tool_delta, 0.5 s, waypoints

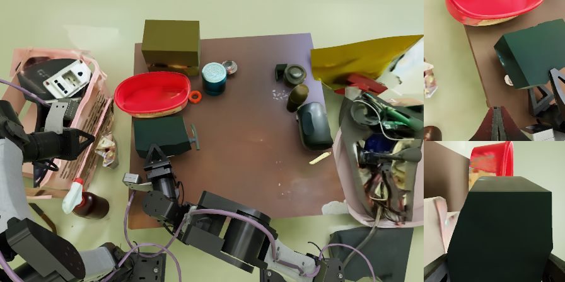R -151 788 250, -26 14 95, -5 -99 14, 63. L -297 679 252, 47 78 42, 89 -40 -23, 0. Camera 855, 0 94 34, 100 0 0

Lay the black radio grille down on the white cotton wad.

R499499499500500500485 L500500500500500500501
